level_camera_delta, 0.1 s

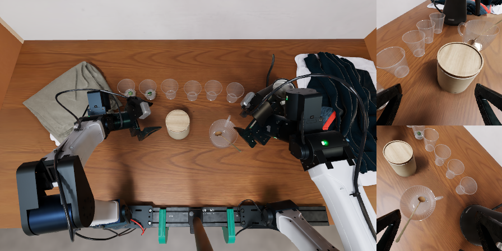R 179 567 227, -42 73 53, 63 -18 75, 95. L -118 673 272, 82 46 33, 36 2 -93, 94. Camera 786, 0 94 33, 100 0 0

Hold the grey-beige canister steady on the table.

R432503519497449493501 L510516467509505472501
